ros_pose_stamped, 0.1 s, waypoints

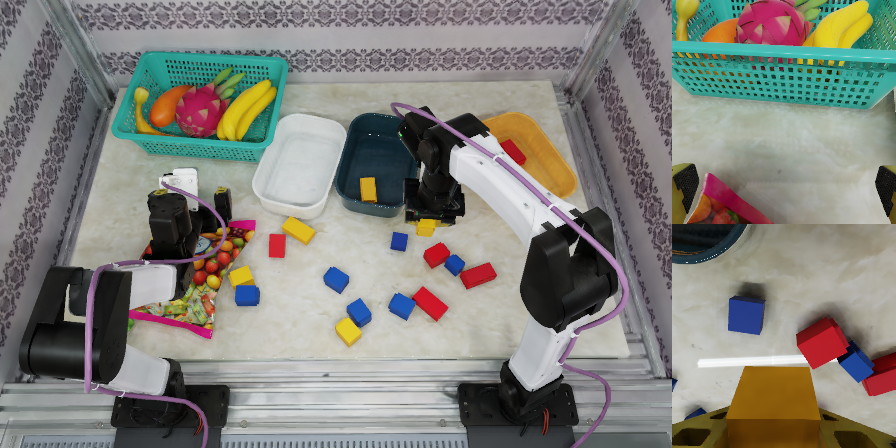R 301 -155 138, 3 2 -100, -8 -100 -2, 31. L 386 290 108, 93 5 -37, 4 -100 -4, 93. Camera -167 2 953, 49 1 -87, 0 -100 -1
right_pose: {position: {x: 0.3013, y: -0.1546, z: 0.1376}, orientation: {x: -0.999, y: 0.040, z: -0.014, w: 0.010}}
right_gripper: {position: 0.0309}
left_pose: {position: {x: 0.3862, y: 0.2897, z: 0.1081}, orientation: {x: -0.826, y: -0.005, z: -0.563, w: 0.025}}
left_gripper: {position: 0.0930}

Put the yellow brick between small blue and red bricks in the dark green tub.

right_pose: {position: {x: 0.3320, y: -0.1517, z: 0.1637}, orientation: {x: -0.990, y: -0.138, z: -0.011, w: -0.002}}
right_gripper: {position: 0.0000}
left_pose: {position: {x: 0.3864, y: 0.2897, z: 0.1085}, orientation: {x: -0.826, y: -0.005, z: -0.563, w: 0.026}}
